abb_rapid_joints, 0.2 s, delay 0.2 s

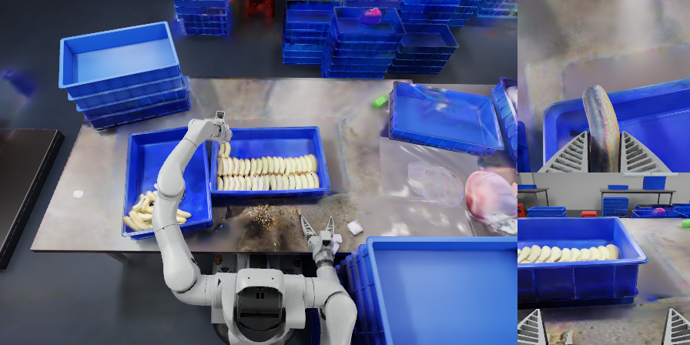R joints -143 4 8 -167 4 -24 6, 357 -260 122, 94 -1 -35, -1 -100 1, 119. L joints -30 27 104 -51 -122 51 24, 800 185 158, 58 -7 -81, -13 -99 -1, 30. Camera -123 16 1330, 51 -1 -86, 2 -100 2
T_ROB_R: MoveAbsJ [-143.4,4.1,7.7,-167.4,3.6,-24.2,5.8], vmax, fine, tool0;
T_ROB_R: g_MoveTo 119.2;
T_ROB_L: MoveAbsJ [-30.4,27.3,103.7,-50.6,-121.5,51.1,24.0], vmax, fine, tool0;
T_ROB_L: g_MoveTo 30.0;

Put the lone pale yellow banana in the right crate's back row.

T_ROB_R: g_MoveTo 119.1;
T_ROB_L: MoveAbsJ [-30.2,20.4,105.1,-47.5,-133.0,51.3,35.2], vmax, fine, tool0;
T_ROB_L: g_MoveTo 10.3;
